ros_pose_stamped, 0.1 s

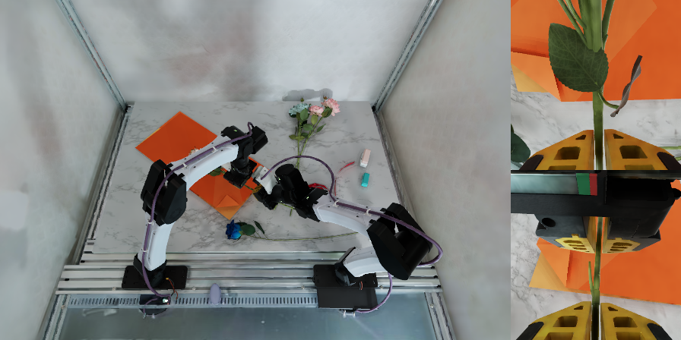R 260 -22 118, 41 68 -61, 85 -52 -1, 5. L 295 31 108, -1 0 -100, 82 -57 -1, 5. Camera -162 -8 967, 51 -1 -86, -1 -100 1
right_pose: {position: {x: 0.2599, y: -0.0224, z: 0.1176}, orientation: {x: -0.782, y: -0.437, z: -0.385, w: 0.222}}
right_gripper: {position: 0.0047}
left_pose: {position: {x: 0.2953, y: 0.0315, z: 0.1076}, orientation: {x: -0.885, y: -0.466, z: 0.005, w: 0.002}}
left_gripper: {position: 0.0050}

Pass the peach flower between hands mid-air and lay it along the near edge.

right_pose: {position: {x: 0.2599, y: -0.0217, z: 0.1186}, orientation: {x: -0.782, y: -0.437, z: -0.385, w: 0.222}}
right_gripper: {position: 0.0000}
left_pose: {position: {x: 0.2956, y: 0.0323, z: 0.1095}, orientation: {x: -0.885, y: -0.465, z: 0.004, w: 0.006}}
left_gripper: {position: 0.0000}
